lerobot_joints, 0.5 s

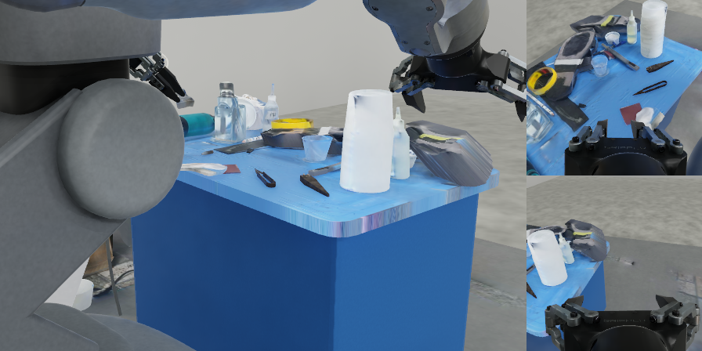R joints -112 77 73 135 20 -32 -37, 299 -345 165, 79 18 -58, 23 -97 0, 103. L joints 97 -42 -47 -131 -13 36 41, 336 205 127, 49 -49 -72, -79 -60 -13, 35. Camera -372 -649 295, 71 65 -27, 68 -74 0
{"right_j1.pos": -112.5, "right_j2.pos": 77.1, "right_j3.pos": 72.6, "right_j4.pos": 135.0, "right_j5.pos": 19.9, "right_j6.pos": -31.9, "right_j7.pos": -36.8, "right_grip.pos": 100, "left_j1.pos": 96.6, "left_j2.pos": -42.1, "left_j3.pos": -46.9, "left_j4.pos": -130.7, "left_j5.pos": -12.6, "left_j6.pos": 35.7, "left_j7.pos": 41.4, "left_grip.pos": 34}

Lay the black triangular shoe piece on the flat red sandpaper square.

{"right_j1.pos": -112.5, "right_j2.pos": 77.1, "right_j3.pos": 72.6, "right_j4.pos": 135.0, "right_j5.pos": 19.9, "right_j6.pos": -31.9, "right_j7.pos": -36.8, "right_grip.pos": 100, "left_j1.pos": 62.0, "left_j2.pos": -30.2, "left_j3.pos": -14.5, "left_j4.pos": -122.8, "left_j5.pos": -8.7, "left_j6.pos": 36.9, "left_j7.pos": 51.0, "left_grip.pos": 34}
